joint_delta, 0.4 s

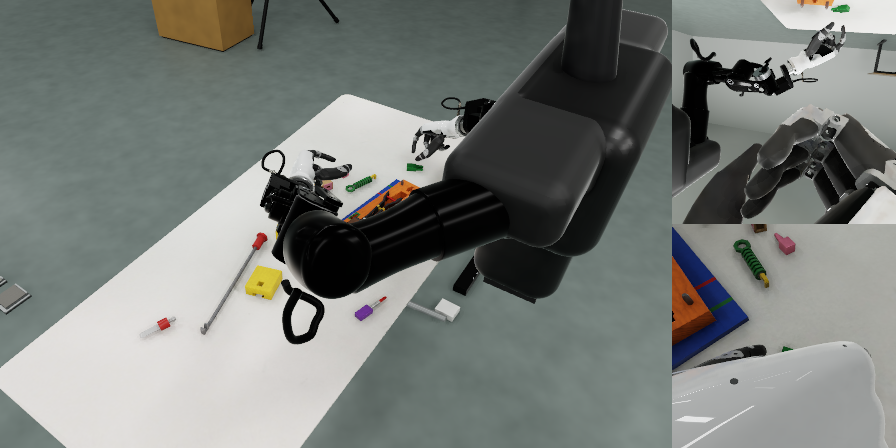R joints -8 0 91 96 -125 17 -34, 399 -322 48, 53 49 -69, 69 -72 2, 33, tips -36 119 222, -30 168 205, -40 120 158, -60 125 150, -80 130 142. L joints -63 53 -1 -96 39 -6 -13, 371 74 252, -26 -96 -10, 96 -25 -10, 42, tips 36 116 224, 30 174 207, 41 123 159, 61 128 151, 82 134 144. Camera -118 796 841, 43 -62 -65, -82 -57 0

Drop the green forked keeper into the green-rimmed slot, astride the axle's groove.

R490506517498503503505507t500500500i500500500 L500500500500500500500506t500500500i500500500
